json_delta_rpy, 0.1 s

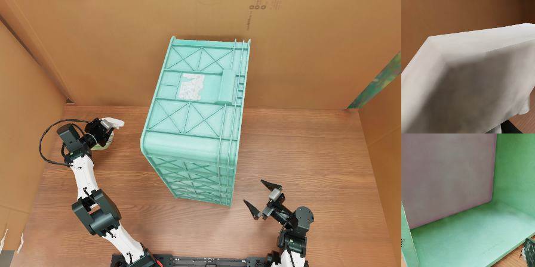R 250 -165 227, 67 74 -9, 74 -67 0, 95. L 526 427 236, 83 -45 -33, -56 -72 -41, 39. Camera 19 12 1178, 44 3 -90, 3 -100 -2

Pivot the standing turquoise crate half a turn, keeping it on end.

{"right": {"grip": 1.00}, "left": {"position": {"x": 0.2, "y": 3.4, "z": 0.1}, "rotation": {"roll": -3.6, "pitch": 0.2, "yaw": 1.2}, "grip": 0.00}}
